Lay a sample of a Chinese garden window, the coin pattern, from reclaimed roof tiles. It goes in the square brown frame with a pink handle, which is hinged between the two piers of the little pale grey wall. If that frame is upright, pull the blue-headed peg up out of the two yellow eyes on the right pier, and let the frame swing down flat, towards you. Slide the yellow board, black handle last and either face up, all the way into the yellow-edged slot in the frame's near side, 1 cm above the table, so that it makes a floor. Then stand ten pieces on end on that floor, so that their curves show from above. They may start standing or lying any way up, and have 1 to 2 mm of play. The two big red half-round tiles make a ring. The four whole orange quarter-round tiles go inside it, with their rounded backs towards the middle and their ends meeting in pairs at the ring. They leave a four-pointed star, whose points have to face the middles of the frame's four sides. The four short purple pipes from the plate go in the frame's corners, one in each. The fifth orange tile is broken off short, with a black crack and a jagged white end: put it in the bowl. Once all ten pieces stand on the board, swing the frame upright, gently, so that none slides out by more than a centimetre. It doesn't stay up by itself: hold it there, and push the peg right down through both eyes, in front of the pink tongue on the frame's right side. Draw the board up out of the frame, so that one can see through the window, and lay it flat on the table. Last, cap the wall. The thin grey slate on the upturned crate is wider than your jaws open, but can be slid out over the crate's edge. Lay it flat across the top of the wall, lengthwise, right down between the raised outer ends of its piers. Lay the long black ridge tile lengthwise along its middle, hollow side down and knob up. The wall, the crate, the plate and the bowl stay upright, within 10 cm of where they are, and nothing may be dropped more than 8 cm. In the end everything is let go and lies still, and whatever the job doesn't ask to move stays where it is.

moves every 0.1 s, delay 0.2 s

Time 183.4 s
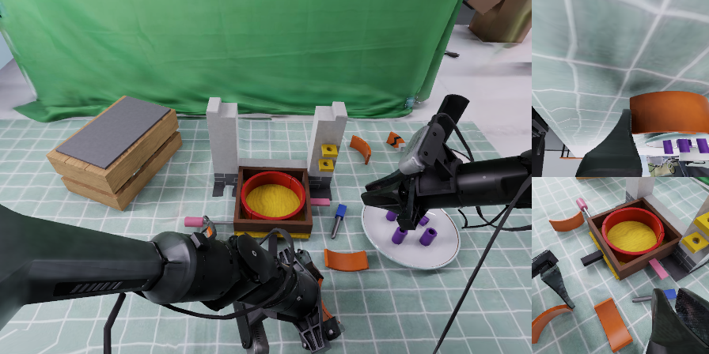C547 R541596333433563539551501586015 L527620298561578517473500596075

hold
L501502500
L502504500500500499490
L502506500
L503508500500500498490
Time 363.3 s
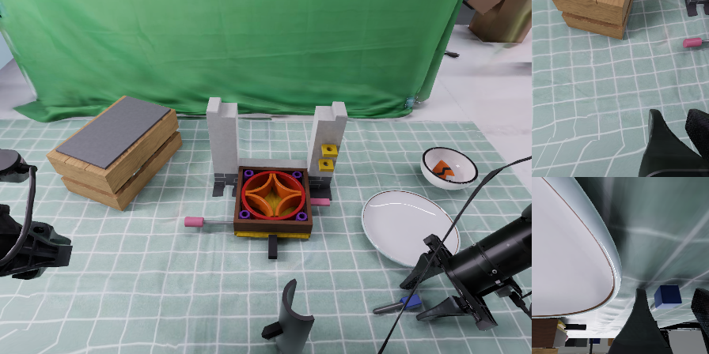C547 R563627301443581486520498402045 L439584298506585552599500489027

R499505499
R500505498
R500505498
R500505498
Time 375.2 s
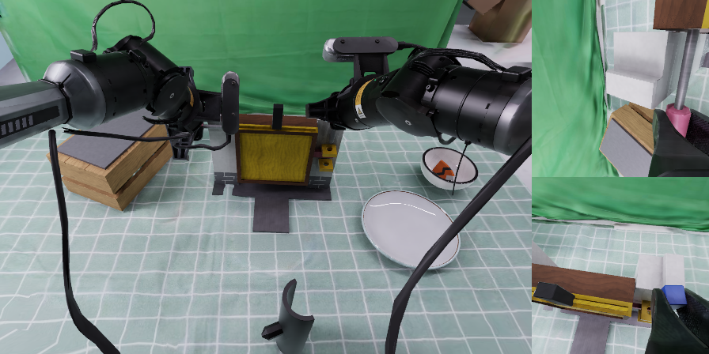C547 R530576361490566575599501512016 L470587361500577563499563423020

hold
hold
hold
R499503500
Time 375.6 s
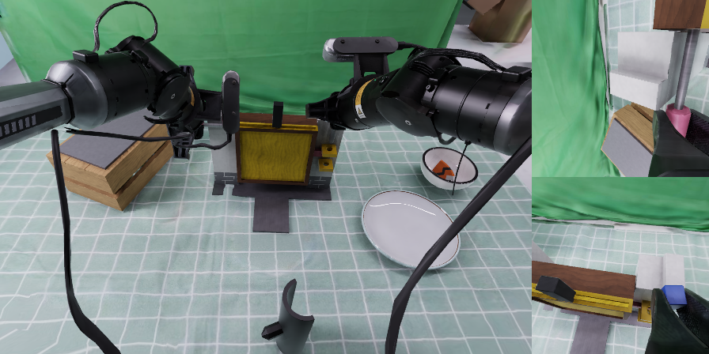C547 R530576361490566575599501512016 L470587362500577564499564423020

R499505499501500501490
R499507499
R498507500
R498506501
R498506502
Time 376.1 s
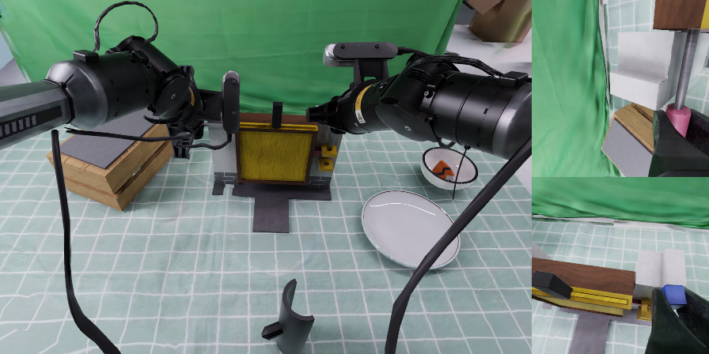C547 R531578360490566574599501512016 L470587362500577564499564423020

R498507502
R498508502
R498510501
R498511501
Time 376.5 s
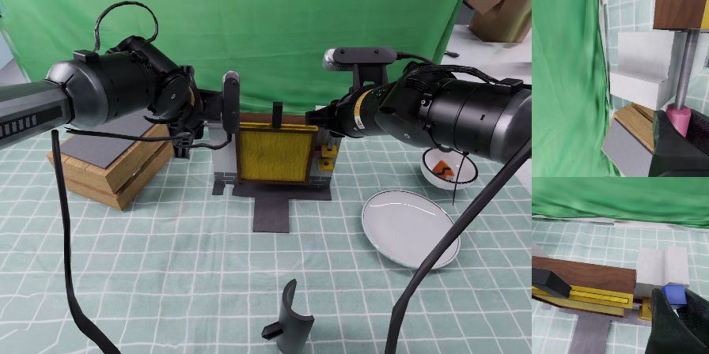C547 R531579360490565575599502512016 L470587362500577564499564423020

R498510502
R498511502
R498514502
R498514502
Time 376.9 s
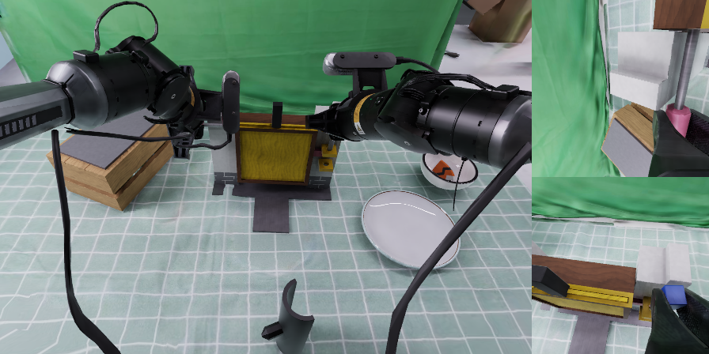C547 R531580360490565576599502512016 L470587362500577564499564423020

R498516501
R498517501
R498516501
R498516501
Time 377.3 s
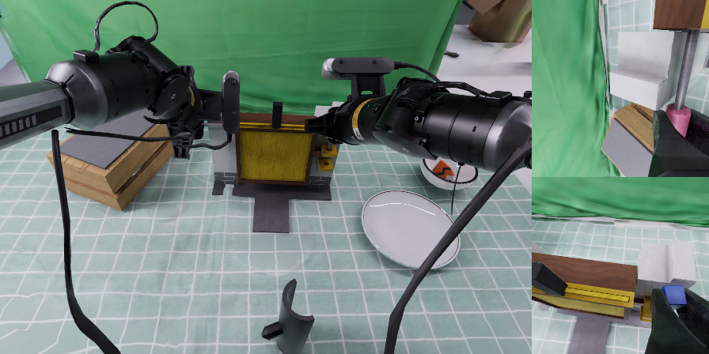C547 R530582360490564576599502512016 L470587362500577564499564423020

R498516501
R498515501
R498515501
R498515501
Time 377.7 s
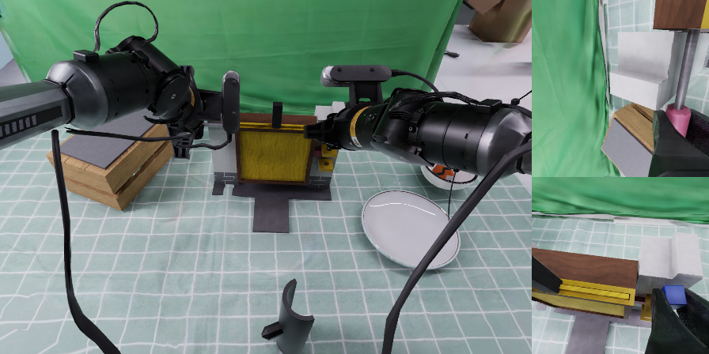C547 R530585360490564576599502512016 L470587361500577564499564423020

R498513501
R498514500
R498514500
R498515500
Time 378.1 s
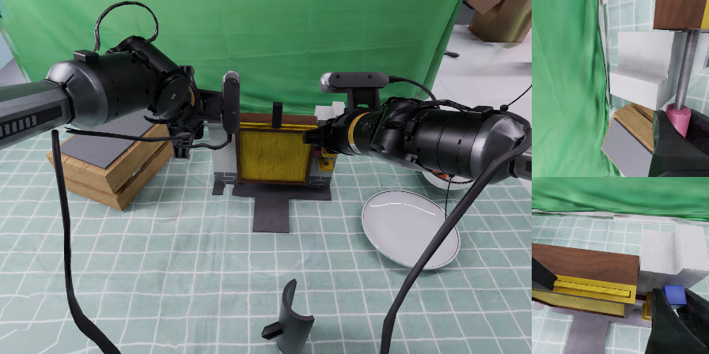C547 R530587361490564576599502512016 L470587361500577564499564423020

R498516501
R498514501
R498511500
R499508500
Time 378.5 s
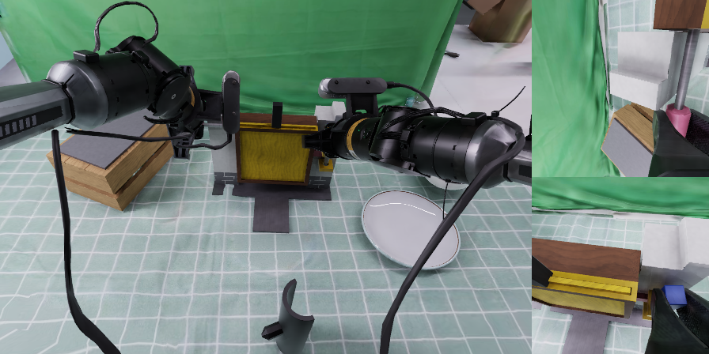C547 R530590361490564576599502512016 L470587361500577564499564423020

R499507500
R498507500
R498507500
R499506500
R499505500
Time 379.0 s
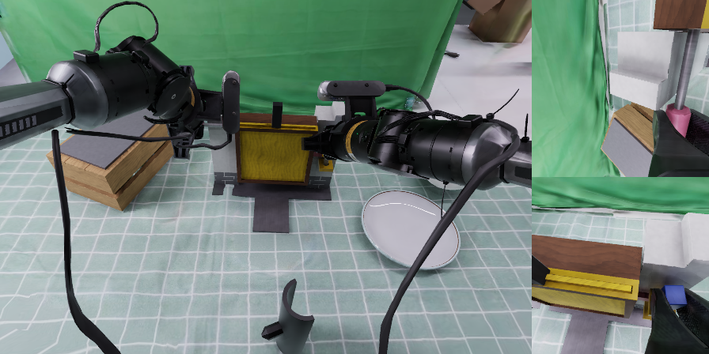C547 R530591361490564576599502512016 L470587361500577564499564423020

R499502500
hold
hold
hold
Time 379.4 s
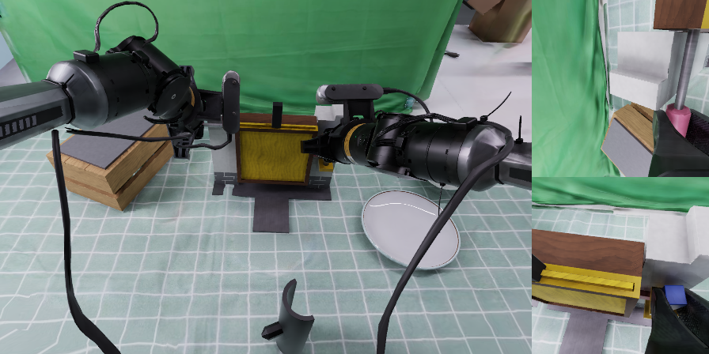C547 R530592361490565576599501512016 L470587361500577564499564423020

R499500500500500500517 L500500500500500500518
R500500500500500500517 L500500500500500500518
R500500500500500500513 L500500500500501500514
L501497501502504502500
L502496501502504502500
L502496501502504501500
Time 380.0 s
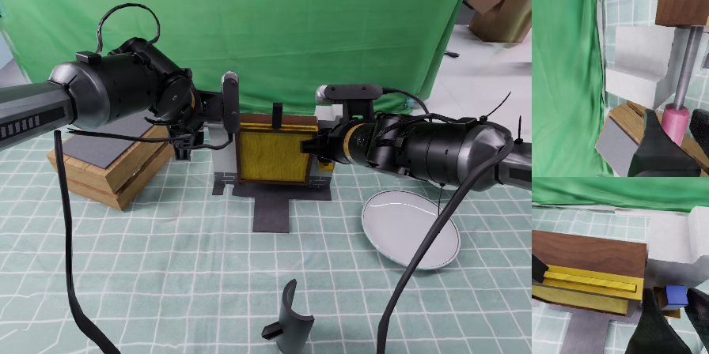C547 R530592361489565576599502513032 L469588361499578563503563422036

L501495502502503501500
R502493492 L501487494
R504487484 L501479486
R505478475 L499471478500499499500
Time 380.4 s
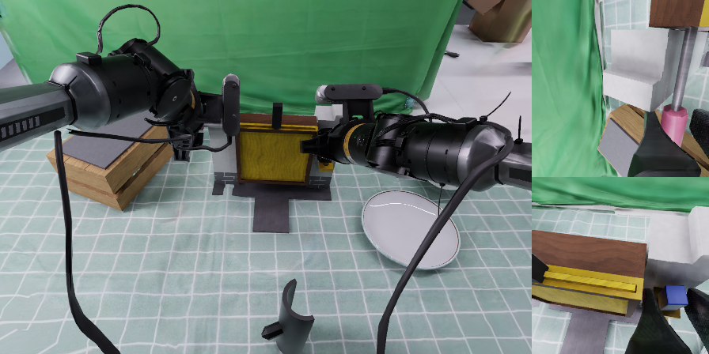C547 R530592360489565576599502513032 L469588361499578563499563422036

R506472471 L498469471
R501465470503504498500 L483477463496490493500
R495459470505507496500 L468485459494481486500
R474460483512510497500 L456494452492472479500
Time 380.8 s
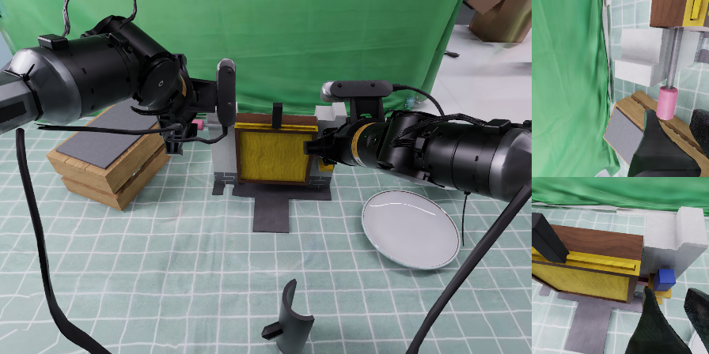C547 R530586353489564576599501513032 L468579355500576565501565424036

R457460498519513498500 L451499449492467475500
R450471510521512501500 L454503445492465473500
R450484514519509503500 L458505444492464473500
R463494512514506503500 L464509442492464473500
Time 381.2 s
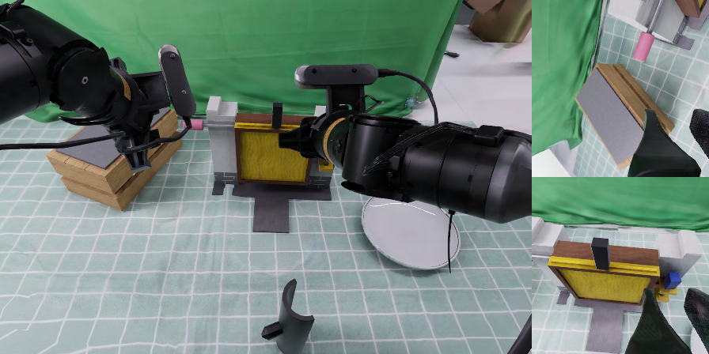C547 R519574348497554584600497505032 L456575339499580560536556426036

R475497510510505503500 L468512441493464473500
R489497506506504502500 L474516440493464472500
R497495504504503501500 L478518441493464472500
R502494502502502500500 L484520446494467474500
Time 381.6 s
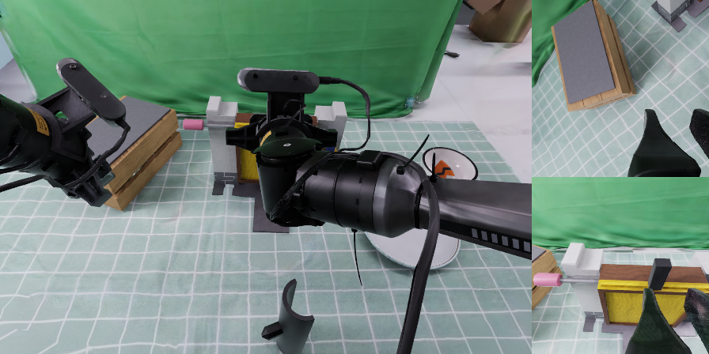C547 R505574351500542591600500500032 L444577320500583555576536446036

R503494502 L489520451494470476500
R503495502 L494517463495477481500
R503495502 L497514472496482486500
R503496501 L499508484497489492500
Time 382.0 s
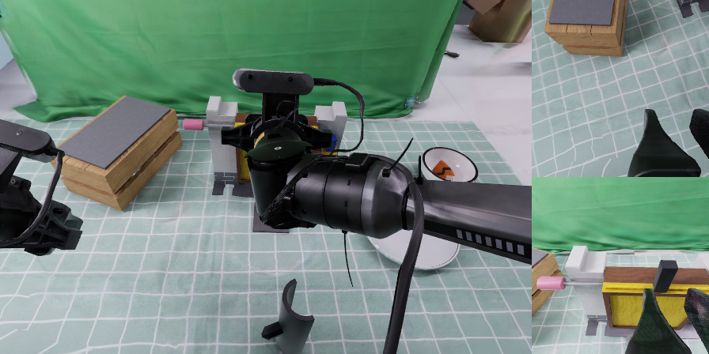C547 R504573351500541591600501499032 L439582303504585553597510477036

R502498501 L500505491498494496500
L500502496498497498500
L500502497
L500502498
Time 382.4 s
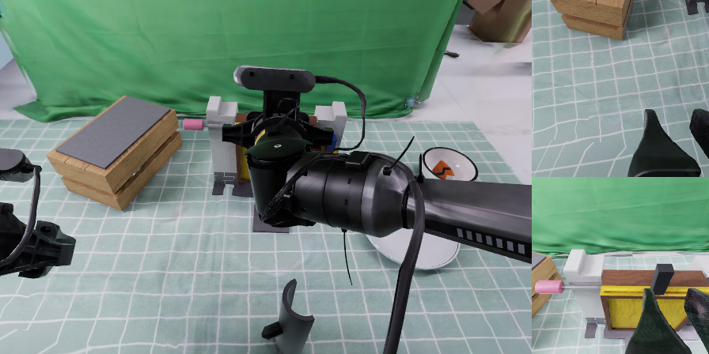C547 R505572351501540592600501498032 L439584299505585552599501488036

L500502497
L500501498
hold
hold
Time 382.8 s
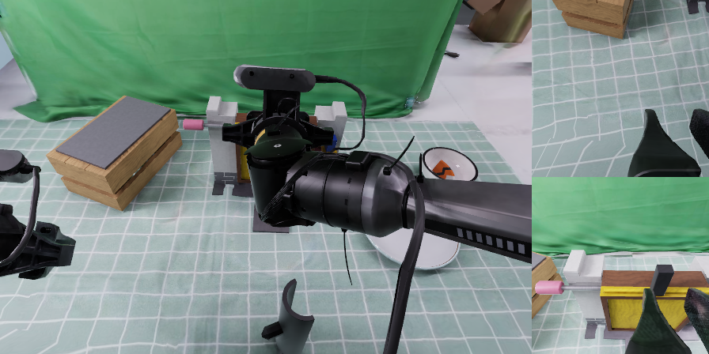C547 R505572351501540592600501498032 L439585298505586551599500489036

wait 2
R501503505
R502505510500501500500
R502506511
R501506510
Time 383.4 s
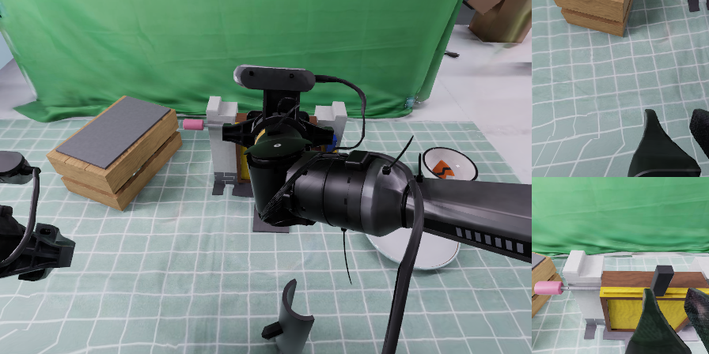C547 R505572352502540592600500498032 L439585298505586551599500489036

R499505509
R497504508
R497504508
R497504508
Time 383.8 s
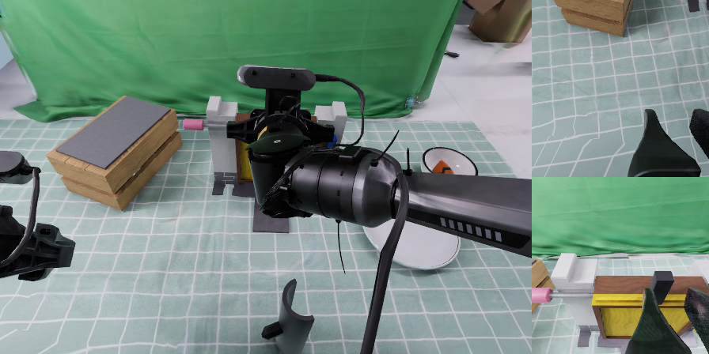C547 R506574355504539592600499496032 L439585298506586551599500489036

R497504508
R497503506
R497502503
R497502501
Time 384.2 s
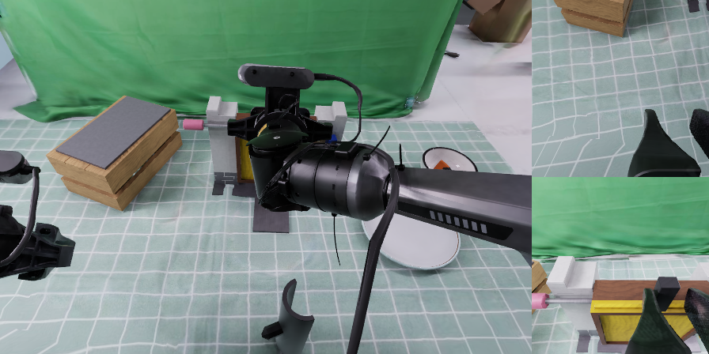C547 R506575358504539592600499496032 L439585298506586551599500489036

R497501500
R497501500500499501468
R497502500500499501468
R498502500500499501483
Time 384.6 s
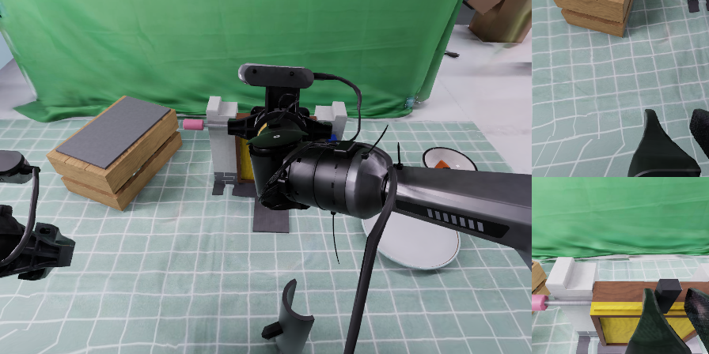C547 R506575358503539592600500496024 L439585298506586551599500489036

R500502500500500500485
R500501500500500500485
R500501500500500500485
hold
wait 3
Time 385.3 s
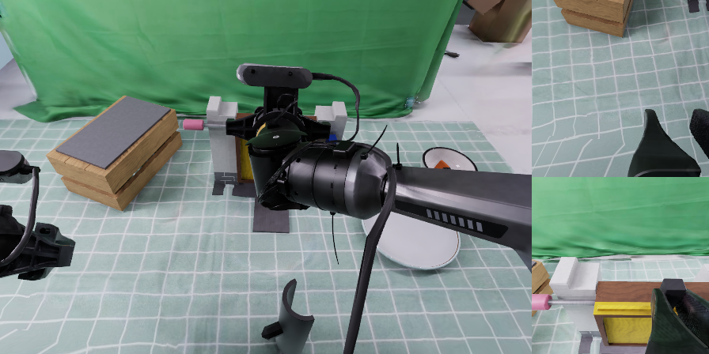C547 R505575358503539592600500497016 L439585298506586551599500489036

R501496500
R501491501
R501486501
R501482501
R501476500
R501470499
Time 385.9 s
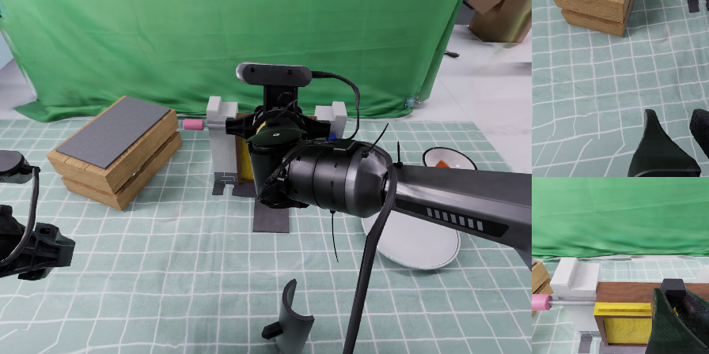C547 R505575359502540592600499498016 L439585298506586551599500489036

R502464498
R502460498
R502457497
R502457496
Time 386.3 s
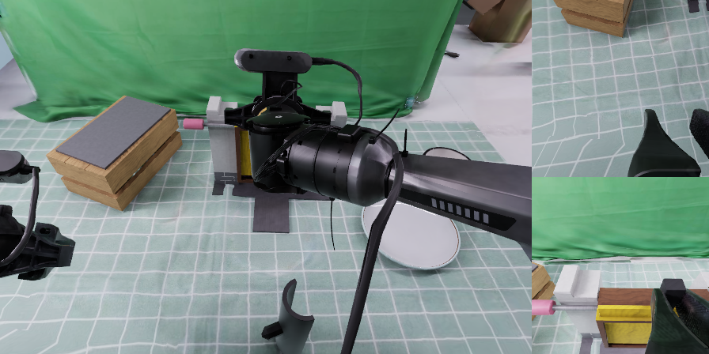C547 R505570359503541591600499497016 L439585298506586551599500489036

R502458496
R503459495
R503459495
R503460495
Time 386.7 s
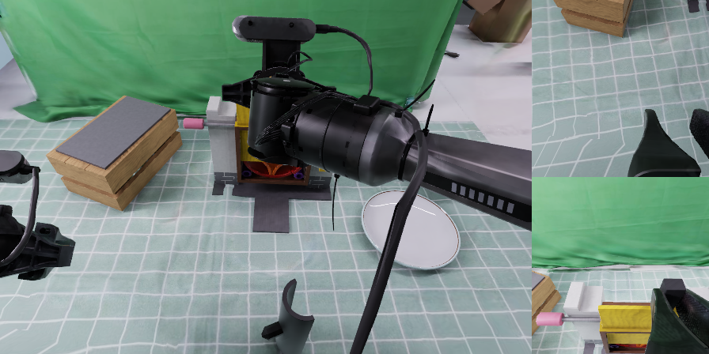C547 R505561359503540592600499497016 L439585298506586551599500489036

R503461495
R503461494
R502462494
R502463494
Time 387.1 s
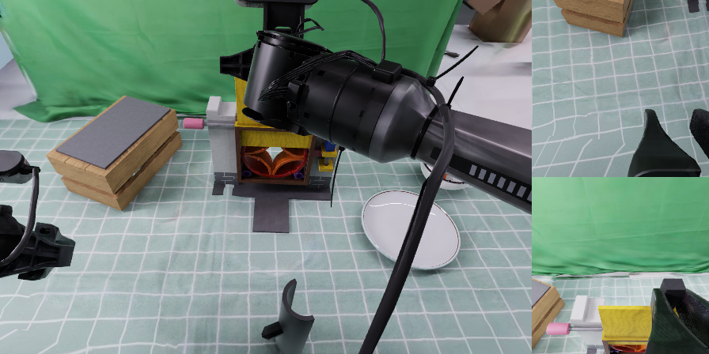C547 R505551359503540592600499497016 L439585298506586551599500489036

R502466495
R502469495
R502473493497500502490
R502476490494499505490
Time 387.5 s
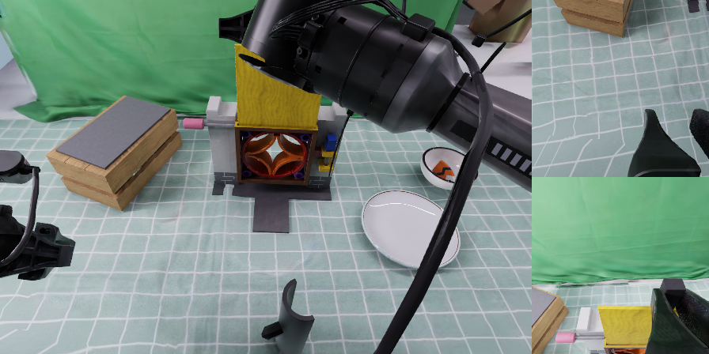C547 R506540359503539592600500496016 L439585298506586551599500489036

R501498481484499511490
R501518474476498516490
R495543470469500520490
R488555468467502522490
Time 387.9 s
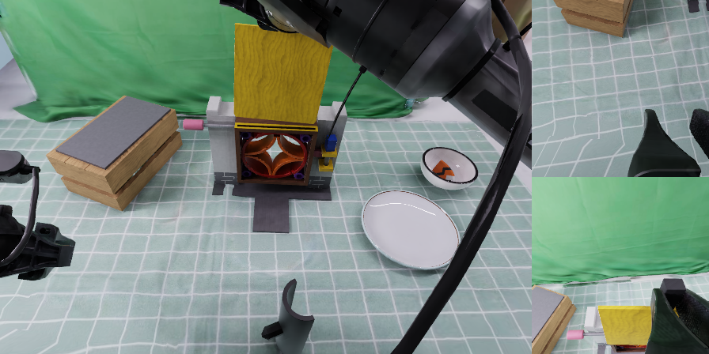C547 R506536356501547588600507495016 L439585298506586551599500489036

R483564466466505523490
R481567466466508522490
R481565463465511521490
R481562461465514520490
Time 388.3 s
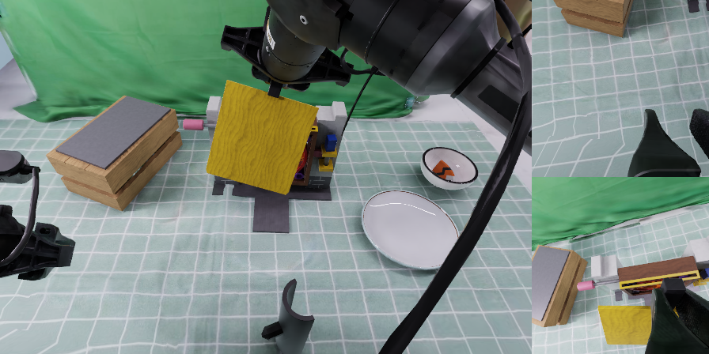C547 R504554348493572569597522487016 L439585298506586551599500489036

R480561460464516519490
R480561458463518517490
R478558460464519516490
R476555461464520515490
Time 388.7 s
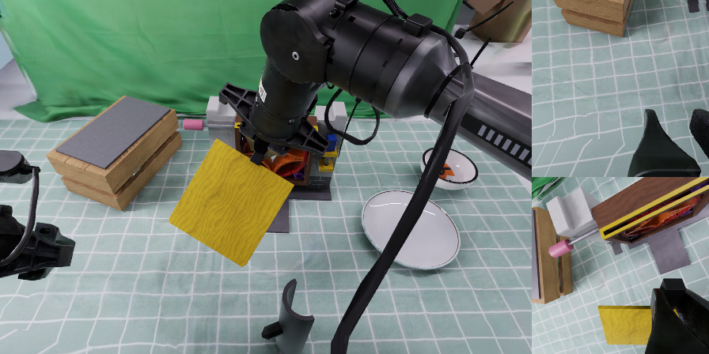C547 R500579335485592535585530457016 L439585298506586551599500489036

R472555469466520514490
R468557475468520513490
R468554483472519511490
R471550489476517510490
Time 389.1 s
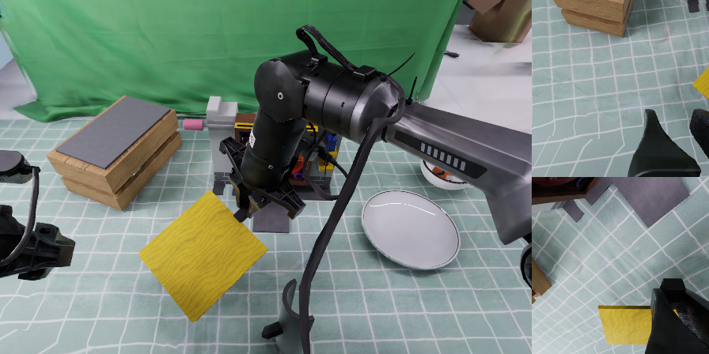C547 R495600324478597502569517429016 L439585298506586551599500489036

R477538493483513508490
R482529496489509507490
R487522497494505505490
R491519498497503504490
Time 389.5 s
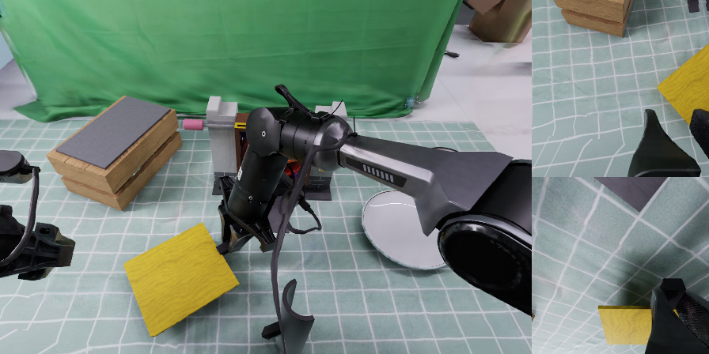C547 R488619320471594483554502416016 L439585298506586551599500489036

R493515498498501503490
R494511498499500503490
R494504498499500504490
R494500498499500504490
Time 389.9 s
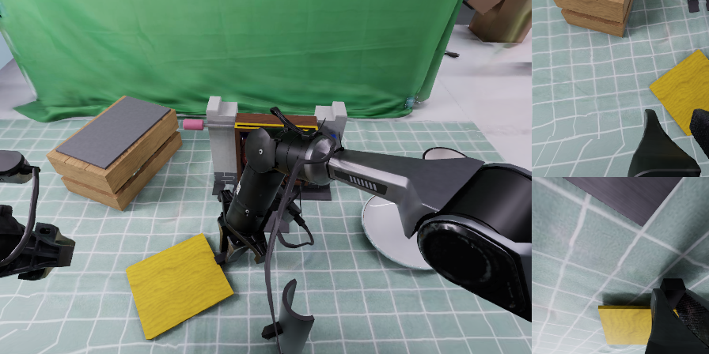C547 R487626320470593481550499414016 L439585298506586551599500489036

R495499498499500503517
R495498498500499503517
R495498498500499503513
R495498497
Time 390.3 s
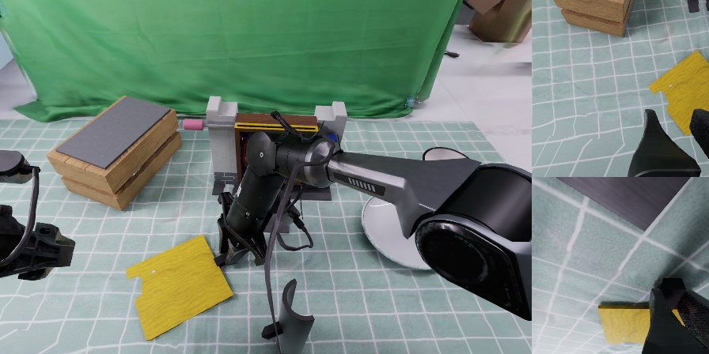C547 R487627320468593481550500414025 L439585298506586551599500489036

R495497497
R497497498
R498498499
R499498499
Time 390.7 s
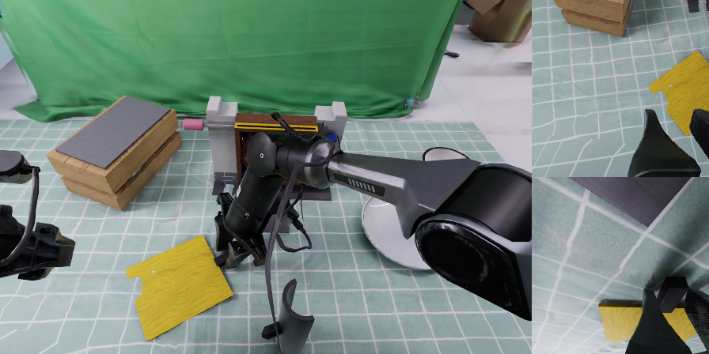C547 R486628320467592481551500414031 L439585298506586551599500489036

hold
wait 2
R502488501 L501499510499496495507
R505477503 L502497521497491491507
R509462504503499500500 L501496540495483484514
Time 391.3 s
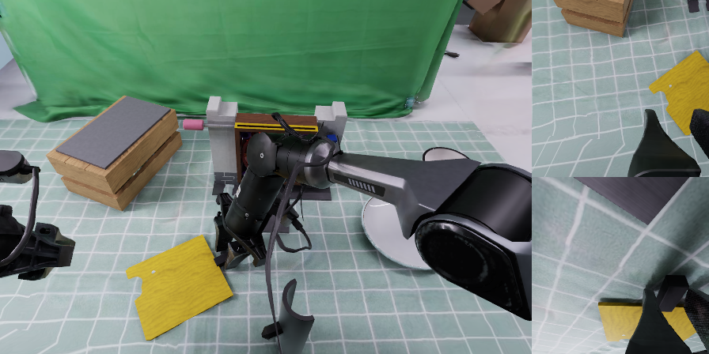C547 R486627319466592481551500414031 L439584298506586551599499490037

R513451505506497499500 L499497554493477479511
R518444504511494497500 L493501566493472475518
R521441502515492495500 L488505573494469473513
R525441499520490493500 L480513574494468473518
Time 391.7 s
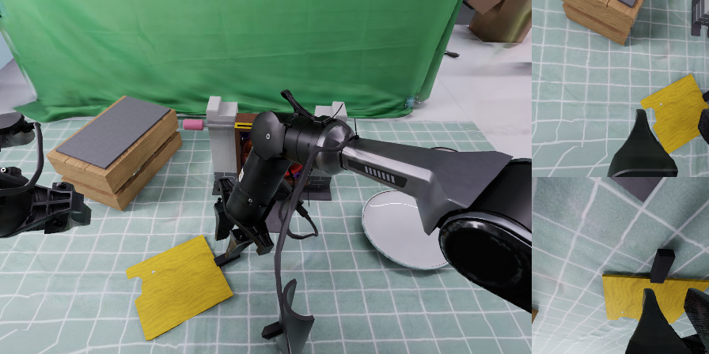C547 R487616320465592483553505416031 L438583310512588546598482509054

R528442498523487492500 L474516573495467473512
R531449495525483490500 L467523570496467475516
R535457495525481488500 L462526566496468476511
R538464495527477486500 L461528557497471479513
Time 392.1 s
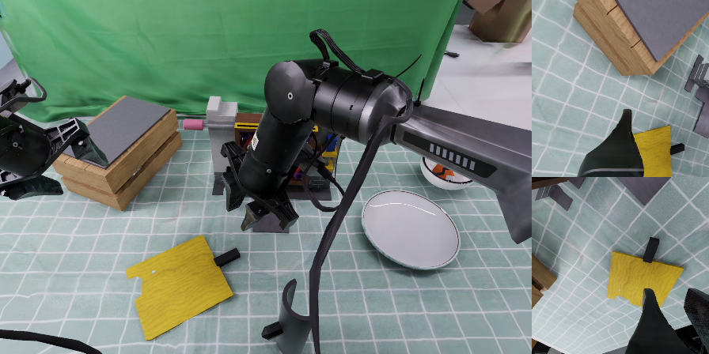C547 R494596321470596501563520425031 L431588334522587544579457544076

R539467496529474484500 L461528549497473481509
R539470498529472482500 L469523536498479486508
R536471501530472482500 L476518526499484489500
R534477504531472481500 L486510515500491494500
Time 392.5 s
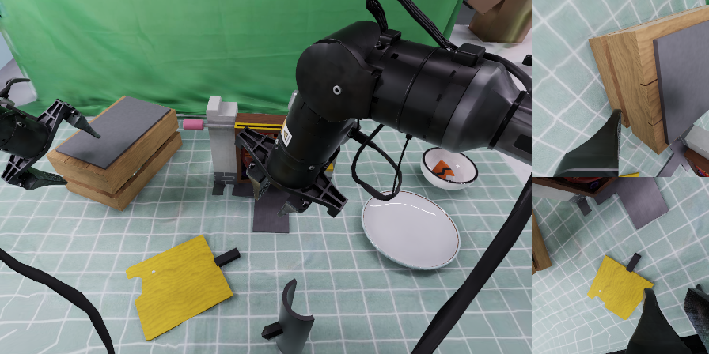C547 R505583318481596522583528452031 L419597352527584548549445568092

R533483505532473481500 L493505508501495497500
R529496505531473481500 L497502504
R525506505530472482500 L498501503
R516517501525474486500 L498501502
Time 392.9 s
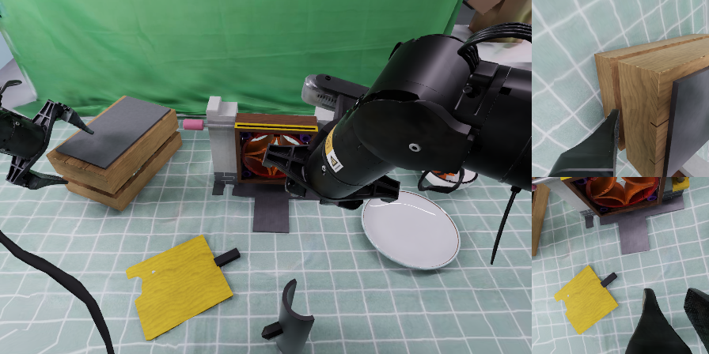C547 R516576317488588547597520489031 L414601357528582550538443573095

R508524496521475490500 L497502502
R502522494514480494500 L498502502
R499518493510485497500 L499501501
R497507497506491499500
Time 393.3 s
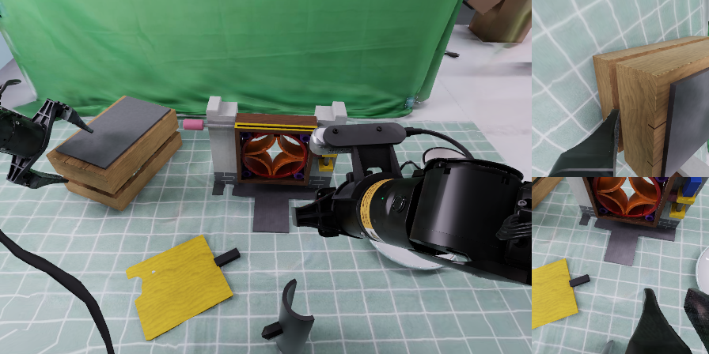C547 R523584316484576563598503521031 L414601357528582551537442573095

R497500500504496500500
R497496502503498501500
R498495503
R498496503
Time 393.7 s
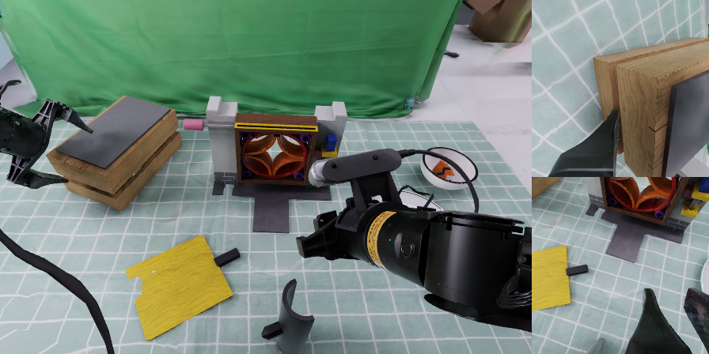C547 R523588314480574565595499530031 L414601357527582551537442573095

R499496502
R499497502
R500498501
hold
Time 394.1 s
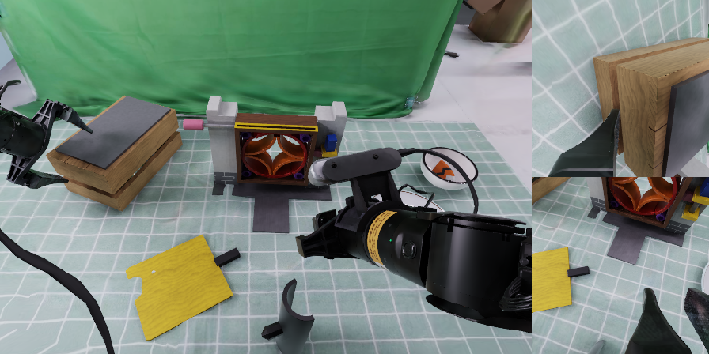C547 R522587314479573565595499531031 L414601357527582551537442573095

hold
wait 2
L500507500
L500513501
L500517500
